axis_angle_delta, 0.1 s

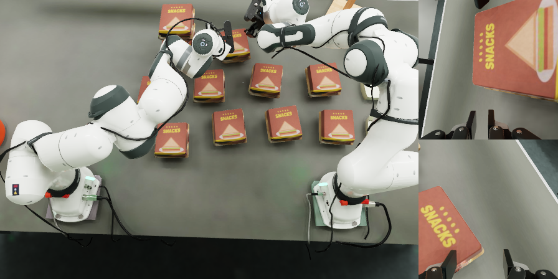R 708 -175 130, 42 39 -82, 87 -42 25, 57. L 640 -15 128, 65 -11 -76, -76 -21 -62, 18. Camera -222 -20 1242, 33 1 -94, 3 -100 0

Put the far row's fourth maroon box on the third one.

right position: -3.2 -1.3 0.0; rotation: -0.35 0.05 0.93 9.9; gripper: 5.6
left position: 0.7 -0.4 -0.6; rotation: 0.79 -0.57 -0.22 1.9
